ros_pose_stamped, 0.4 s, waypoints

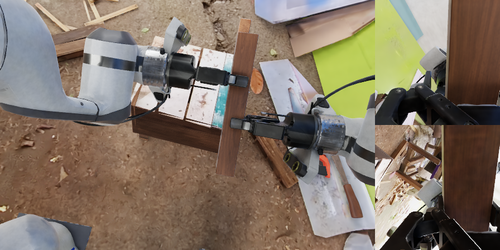R 367 -112 228, -3 98 -21, -50 17 85, 55. L 446 -112 269, -1 -98 20, -52 18 84, 79. Camera 148 45 732, 34 -11 -93, 19 -97 18
right_pose: {position: {x: 0.3673, y: -0.1118, z: 0.2277}, orientation: {x: -0.211, y: 0.750, z: 0.608, w: 0.153}}
right_gripper: {position: 0.0547}
left_pose: {position: {x: 0.4455, y: -0.1115, z: 0.2689}, orientation: {x: 0.608, y: -0.174, z: 0.204, w: 0.748}}
left_gripper: {position: 0.0786}

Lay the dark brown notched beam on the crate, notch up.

right_pose: {position: {x: 0.3712, y: -0.1167, z: 0.2362}, orientation: {x: -0.217, y: 0.760, z: 0.591, w: 0.162}}
right_gripper: {position: 0.0144}
left_pose: {position: {x: 0.4514, y: -0.0006, z: 0.2476}, orientation: {x: 0.619, y: -0.194, z: 0.202, w: 0.733}}
left_gripper: {position: 0.0848}
